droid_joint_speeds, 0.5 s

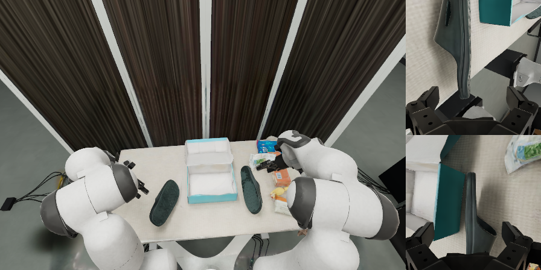R joints -7 8 -9 -132 46 123 -103, 498 -275 175, 7 59 -80, 21 -80 -57, 85. L joints 17 14 15 -128 -26 93 15, 348 359 168, -34 -69 -64, -6 -67 74, 85. Camera -57 22 1117, 65 3 -76, 3 -100 -2

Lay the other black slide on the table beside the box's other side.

[-0.01, -0.03, -0.01, 0.01, -0.04, -0.04, 0.03, 0.00, 0.00, 0.00, 0.00, 0.00, 0.00, 0.00, 0.00, 0.00]
